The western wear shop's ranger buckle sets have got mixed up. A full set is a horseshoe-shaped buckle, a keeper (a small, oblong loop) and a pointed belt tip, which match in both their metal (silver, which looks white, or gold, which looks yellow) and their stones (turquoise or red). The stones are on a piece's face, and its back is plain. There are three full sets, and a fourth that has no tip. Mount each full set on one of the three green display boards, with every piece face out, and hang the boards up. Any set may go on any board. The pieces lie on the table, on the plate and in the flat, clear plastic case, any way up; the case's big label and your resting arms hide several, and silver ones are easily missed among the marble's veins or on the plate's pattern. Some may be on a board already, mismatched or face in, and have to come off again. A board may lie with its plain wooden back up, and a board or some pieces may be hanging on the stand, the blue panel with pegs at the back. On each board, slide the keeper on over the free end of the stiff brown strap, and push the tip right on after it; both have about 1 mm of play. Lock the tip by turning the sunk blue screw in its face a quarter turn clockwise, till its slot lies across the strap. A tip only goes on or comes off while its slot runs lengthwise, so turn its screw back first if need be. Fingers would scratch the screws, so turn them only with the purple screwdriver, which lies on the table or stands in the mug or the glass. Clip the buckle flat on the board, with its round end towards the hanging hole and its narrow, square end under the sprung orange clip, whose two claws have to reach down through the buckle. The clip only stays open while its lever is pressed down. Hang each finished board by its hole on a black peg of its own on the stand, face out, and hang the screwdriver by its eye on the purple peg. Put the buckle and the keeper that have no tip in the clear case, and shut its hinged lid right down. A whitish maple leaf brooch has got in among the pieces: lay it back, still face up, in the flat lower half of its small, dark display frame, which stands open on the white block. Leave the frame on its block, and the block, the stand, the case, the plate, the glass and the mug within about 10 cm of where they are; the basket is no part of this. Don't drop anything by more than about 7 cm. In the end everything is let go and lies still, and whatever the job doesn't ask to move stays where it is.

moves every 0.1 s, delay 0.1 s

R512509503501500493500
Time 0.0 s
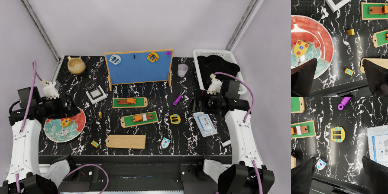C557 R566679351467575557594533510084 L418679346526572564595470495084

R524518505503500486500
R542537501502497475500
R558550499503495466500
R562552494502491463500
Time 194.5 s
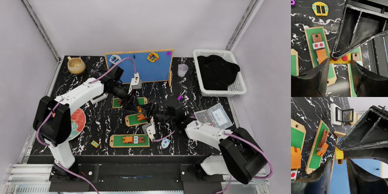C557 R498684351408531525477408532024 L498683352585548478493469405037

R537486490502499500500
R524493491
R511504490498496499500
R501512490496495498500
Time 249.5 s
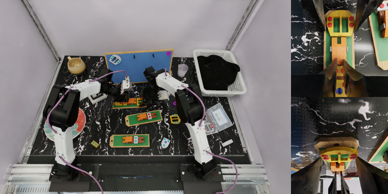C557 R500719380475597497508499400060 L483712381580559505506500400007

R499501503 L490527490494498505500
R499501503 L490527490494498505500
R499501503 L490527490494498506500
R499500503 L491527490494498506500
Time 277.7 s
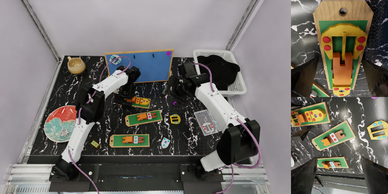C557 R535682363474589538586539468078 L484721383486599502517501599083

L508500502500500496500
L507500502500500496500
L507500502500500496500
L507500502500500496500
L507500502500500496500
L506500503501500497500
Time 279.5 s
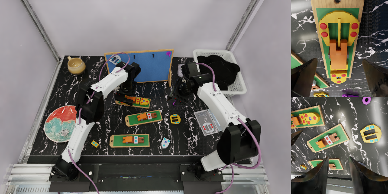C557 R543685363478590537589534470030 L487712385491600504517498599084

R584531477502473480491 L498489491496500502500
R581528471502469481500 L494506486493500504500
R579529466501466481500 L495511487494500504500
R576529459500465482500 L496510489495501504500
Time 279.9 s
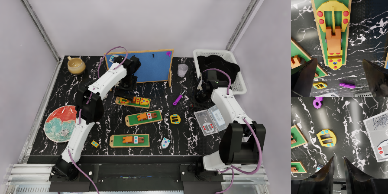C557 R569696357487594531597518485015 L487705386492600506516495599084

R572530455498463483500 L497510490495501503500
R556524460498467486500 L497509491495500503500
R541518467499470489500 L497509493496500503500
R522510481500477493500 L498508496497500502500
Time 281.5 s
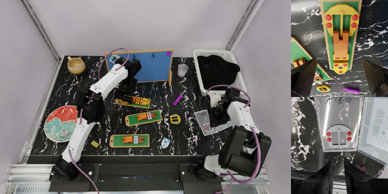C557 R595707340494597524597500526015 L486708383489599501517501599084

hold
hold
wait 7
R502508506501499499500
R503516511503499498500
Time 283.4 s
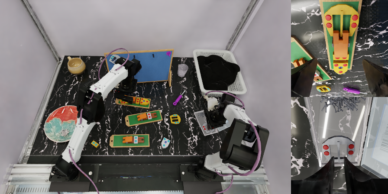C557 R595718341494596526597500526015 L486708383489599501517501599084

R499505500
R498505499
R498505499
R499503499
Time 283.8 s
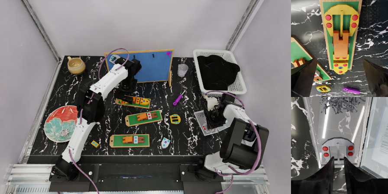C557 R595718342493597525596500526015 L486708383489599501517501599084

hold
hold
hold
hold
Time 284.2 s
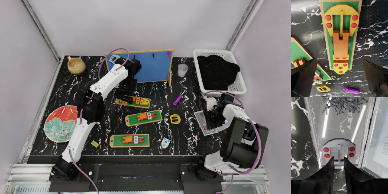C557 R595719342494597524596500527015 L486708383489599501517501599084

R501501500
R502502501500501500500
R503504501
R503504501
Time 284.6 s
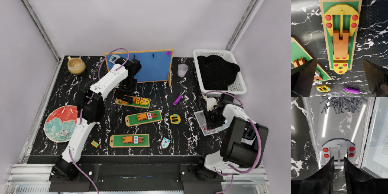C557 R595719342494597524596500526015 L486708383489599501517501599084

R502505500
R501505499500501500500
R501503499
R502502500
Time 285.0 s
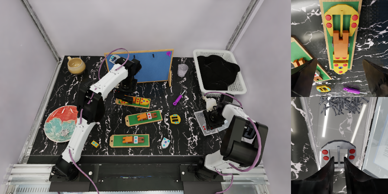C557 R595721341494597524597500526015 L486708383489599501517501599084

R502500500
hold
hold
hold
R501500500500501500486
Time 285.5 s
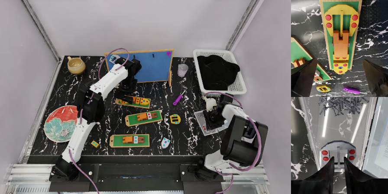C557 R595721342494597524597500526015 L486708383489599501517501599084

R500500500500500500486
R500500500500500500492
hold
hold
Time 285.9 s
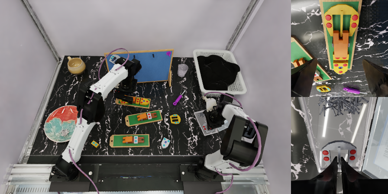C557 R595721342494597524597500526004 L486708383489599501517501599084

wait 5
R498493496498500501498
R497487492497500502498
R492477495497495502498
R487467500497490501498
R473468514500475500498
R459473523502461499497
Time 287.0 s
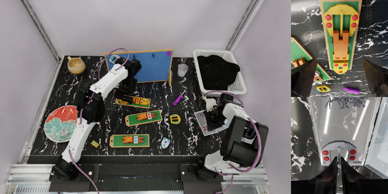C557 R593718340492598520596502528004 L487708383489599501517501599084

R444482521501449499497
R439488516500445500498
R436491511499443501497
R435493508498443501497
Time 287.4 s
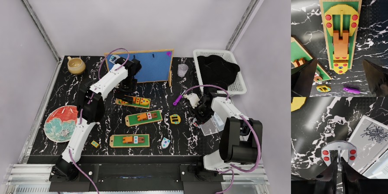C557 R577713347486598516573499569004 L487707383489599501517501599084

R432493503499442501497
R430493499499442502497
R430493492499442503497
R430493488498443503497
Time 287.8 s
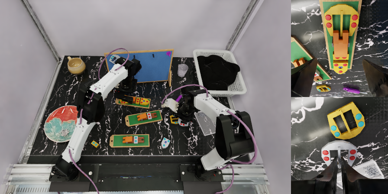C557 R556713347482598505523500597004 L487707383489599501517501599084

R434494484499446503497
R437495482499449504497
R449500484500459504497
R458504487500467504497
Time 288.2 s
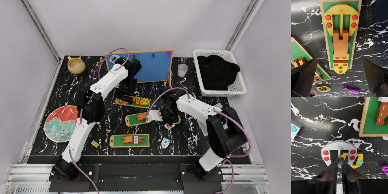C557 R536714343481598495471499596004 L487707383489599501517501599084

R473510493500479504497
R483515497500487503497
R490516499499492503497
R494517496498495502497
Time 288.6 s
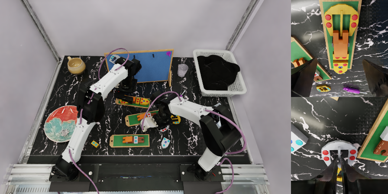C557 R529717341482598492453499588004 L487707383489599501517501599084

R496513494497496502497
R496509493497496502497
R496504494498496502497
R495502494498497502497
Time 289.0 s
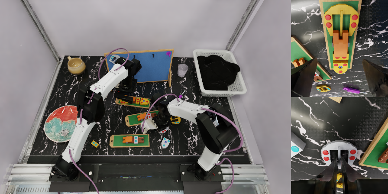C557 R529721341483598491452500588004 L487707383489599501517501599084

R496501494497497502497
R496501494497497502497
R496501494497497502497
R496501494497497502497
R496501494497497502497
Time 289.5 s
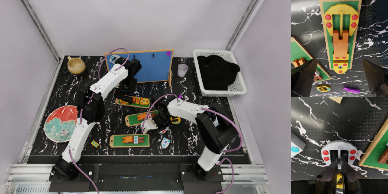C557 R529721341482598491451500587004 L487707383489599501517501599084

R497501495498498501497
R498501496
R499501497
R501501498
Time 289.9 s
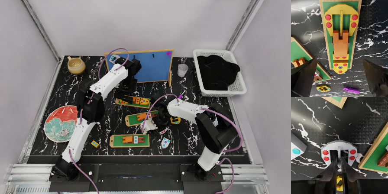C557 R528721340481598489449500586004 L487707383489599501517501599084

R501501498
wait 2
R501500499500500500514
R501501499500500500511
R501500499500500500510
hold
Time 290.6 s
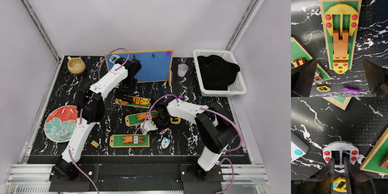C557 R528722339481597488449500586014 L487707383489599501517501599084

hold
R500499502
hold
R500499502
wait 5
R500499502
R503491498499500499500 L501500501
R506484495497500497500 L502500502501500499500
R508469499499503498500 L511497503504507497493
R509454504501506499500 L518495501506513496493
R513445517508520503500 L534488497511527494495
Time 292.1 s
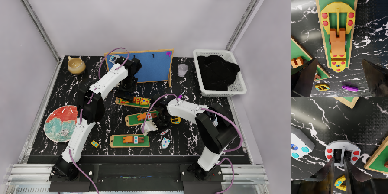C557 R530720337484597485449505586015 L488706384491600504518497598080

R518441525514533505500 L547482492515539493500
R530447526515548507500 L555483486519550493500
R535453525515557508500 L558486484522555493500
R537461520513561509500 L554493481525557495500
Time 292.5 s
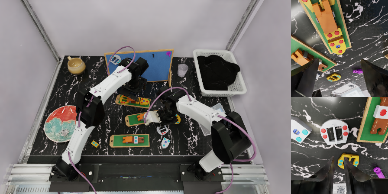C557 R534706342475597499474494596015 L500700381502598519549482585077

R538468516512562510500 L552496481527557496500
R535471515512562512500 L548498478529557497500
R534471516513562514500 L548497477531556497500
R532469517514562517500 L544497474534555497500
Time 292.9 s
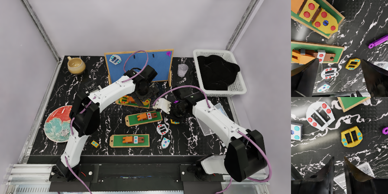C557 R544698344473594520529488595015 L513699371519592534584467544077

R532468517515561519500 L541496472536555497500
R530468517515560521500 L537495470539553497500
R529469516516559522500 L536493470541552496500
R523474514514549519500 L532492469544550495500
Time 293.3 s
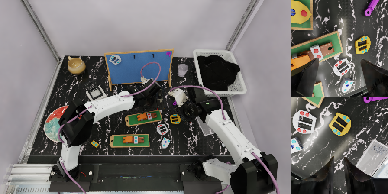C557 R554692345475587543576490564015 L520700359539581544592463487077

R519478512512540516500 L530492467546549495500
R513482513510527511500 L522499466546545496500
R510485514508518506500 L517503465546543496500
R508487514508512503500 L507510469537535499500
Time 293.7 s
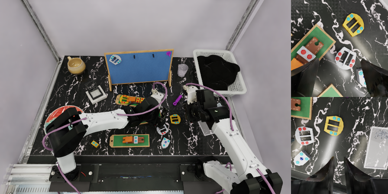C557 R558689345480582554593500536015 L524702346560565547574477437077

R507487514508509501500 L499515474530529502500
R508487514509508500500 L502505487520519500500
R508487515509507500500 L505498495514512498500
R507488513508506500500 L508493500509507496500
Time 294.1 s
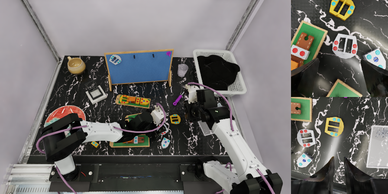C557 R558688345480581555595502532015 L522708338568558545556498417077

R505491509506504500500 L508495499506505496500
R502494505504502500500 L506498497504505497500
R501497503 L504501496503504498500
L503502497502504498500
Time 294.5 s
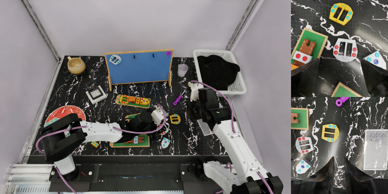C557 R559685348483577561596500527015 L523706339570554546554501416077

L503502497
L502501499
L502501500
L500503500
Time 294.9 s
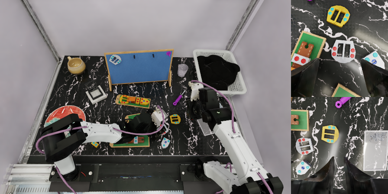C557 R559685349483577562596500527015 L524706338573552545551502414077

L499504500
L498505500
L498505500
L498505500
L498504500
L498504500
L499504500
L499504500
L499504500
L499503500
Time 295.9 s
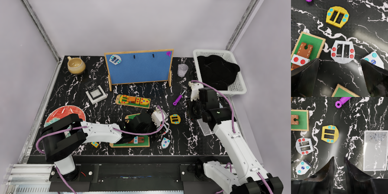C557 R559685349483577562596500527015 L524706338573552544551502414077

L499502500
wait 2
L507503500499506500492
L515506499499512498492
L519513503500511498494
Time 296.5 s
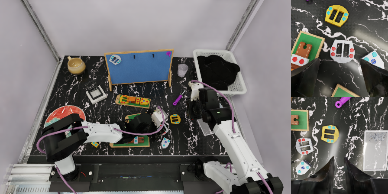C557 R559685349483577562596500527015 L524708337574553542549501413072

L521512509502508497500
L521508512504504495500
L521505511504503495500
L518496510504502494500
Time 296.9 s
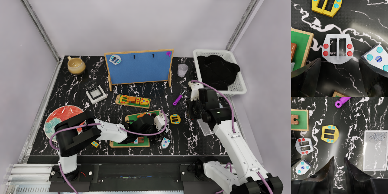C557 R559685349483577562596500527015 L526718336574557535543500410069

L514492508503501495500
L509492505502501497500
L507492505502501497500
L507492505502501497500
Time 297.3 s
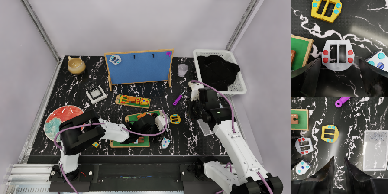C557 R559685348483577561596500527015 L529719337576555536542501409069

L507492505502501498500
L507492505
L506492504
L504494503
L501497502
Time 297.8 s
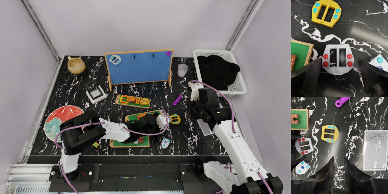C557 R559685348483577561596500527015 L530717338577554536541501409069

L500498502
L500498502
L500498501
hold
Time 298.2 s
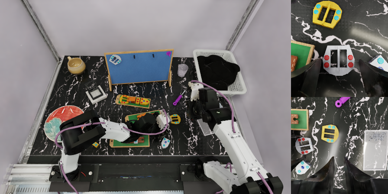C557 R559685348483577561596500527015 L530717339577553536541501409069

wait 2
L500500500
L501500500
L501501500500500499500
L502502500
L502504501
L503505501
L503506501
L503506501
L503504501
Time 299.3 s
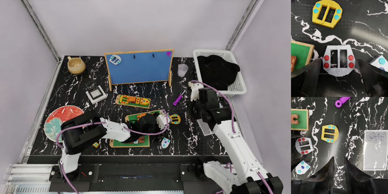C557 R559685348483577561596500527015 L530718339577554536541501409069

L503502501
L503501500
L502501500
L502501500
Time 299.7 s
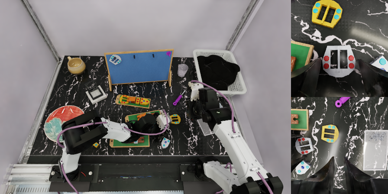C557 R559685348483577561596500527015 L531719339577553536541501409069

L502501500
hold
hold
hold
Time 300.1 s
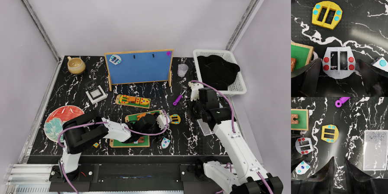C557 R559685348483577561596499527015 L531719339577552536541501409069

L499501499499500501480
L499501499499500501480
L499501499499500501486
L499501499499500501489
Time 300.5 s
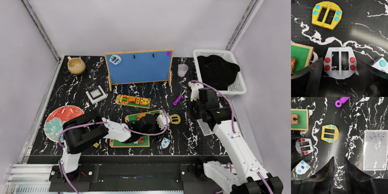C557 R559685348483577561596499527015 L531719339577552536541501409061

L499502499499500501489
L499501499499500501489
hold
hold
hold
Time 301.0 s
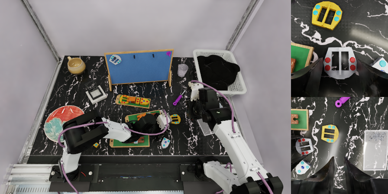C557 R559685348483577561596499527015 L532719339577552536541501409061

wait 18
R498499501 L497498498499500502490
R497498502501499501500 L494495496497501504490
R484498510503492504495 L490484496496502505490
R471498519505484507495 L486473497496504505490
R446502530509470511500 L475461507497507504490
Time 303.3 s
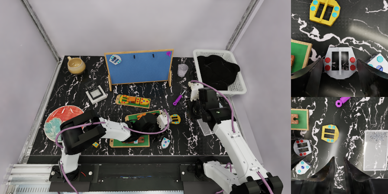C557 R559686349482577561596500528011 L529718337575558532540499408061

R427504538512458515500 L467449518499509502490
R412508536515449517500 L453448528501512498490
R407509531518444519500 L444455530503515496490
R407509521521443521500 L434470525504517495490
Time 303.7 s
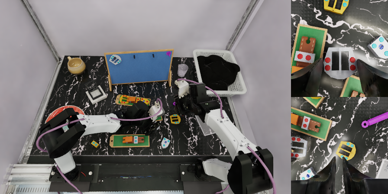C557 R542692357455573552581509558009 L516707343574562525536495407061

R407508512523442522500 L427486518506519495490
R413511501523444523500 L434504509507517495490
R419512492523446524500 L446513507510515493490
R438511488519457519500 L469521504511513493490
